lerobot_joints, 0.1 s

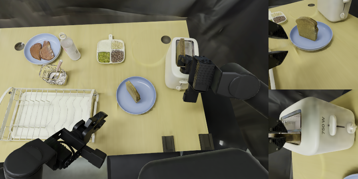R joints -39 -47 45 -119 74 -30 81, 518 -165 206, 69 -9 -72, 14 99 1, 11. L joints -3 105 -55 -156 -24 30 -6, 276 198 156, 52 -42 -74, -62 41 -67, 29. Camera 154 73 844, 33 -2 -94, -6 -100 0
{"right_j1.pos": -38.6, "right_j2.pos": -46.5, "right_j3.pos": 44.7, "right_j4.pos": -118.9, "right_j5.pos": 73.8, "right_j6.pos": -29.7, "right_j7.pos": 81.4, "right_grip.pos": 10, "left_j1.pos": -2.7, "left_j2.pos": 104.7, "left_j3.pos": -54.5, "left_j4.pos": -155.6, "left_j5.pos": -24.1, "left_j6.pos": 29.6, "left_j7.pos": -6.0, "left_grip.pos": 27}

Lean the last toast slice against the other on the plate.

{"right_j1.pos": -43.4, "right_j2.pos": -47.1, "right_j3.pos": 42.3, "right_j4.pos": -120.9, "right_j5.pos": 66.7, "right_j6.pos": -32.6, "right_j7.pos": 86.1, "right_grip.pos": 8, "left_j1.pos": -2.7, "left_j2.pos": 104.7, "left_j3.pos": -54.5, "left_j4.pos": -155.6, "left_j5.pos": -24.1, "left_j6.pos": 29.6, "left_j7.pos": -6.0, "left_grip.pos": 28}
